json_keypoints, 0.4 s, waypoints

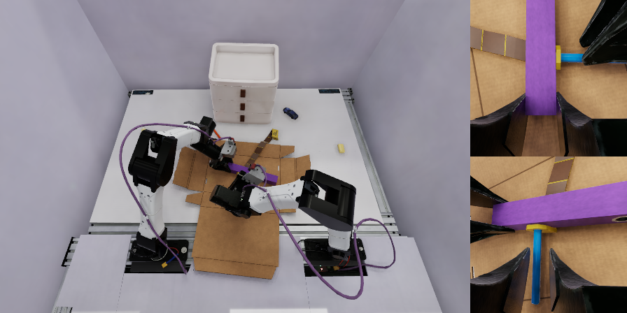R 253 19 36, 88 -11 -46, -32 -86 -40, 22. L 318 54 24, -29 -79 -54, -94 33 1, 30. Camera -117 27 853, 51 1 -86, 0 -100 -2
{"right": {"points": [147.2, 32.5, 91.2, 259.6, 37.2, 44.7, 246.5, 1.4, 28.0]}, "left": {"points": [351.9, 149.4, 89.1, 294.0, 62.6, 24.7, 341.0, 46.1, 24.1]}}

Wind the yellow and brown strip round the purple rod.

{"right": {"points": [137.6, -32.2, 143.0, 250.2, -27.1, 96.8, 236.9, -63.1, 79.4]}, "left": {"points": [352.0, 149.2, 96.9, 308.3, 57.4, 32.4, 327.2, 50.7, 32.2]}}
